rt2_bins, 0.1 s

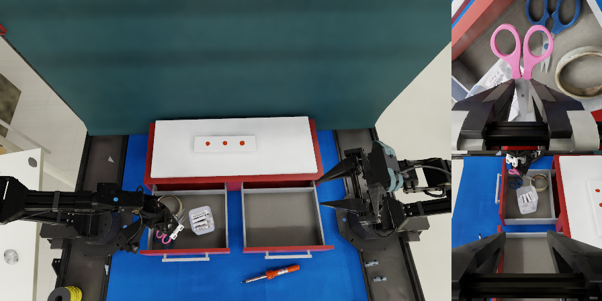R 1 -187 429, 1 84 -54, 100 -1 0, 45. L -12 206 119, -12 -26 -96, 61 74 -28, 14. Camera -158 30 1012, 41 0 -91, -2 -100 0

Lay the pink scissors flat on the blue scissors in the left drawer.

0 128 127 128 128 128 128 72 128 128 124 128 128 128 255
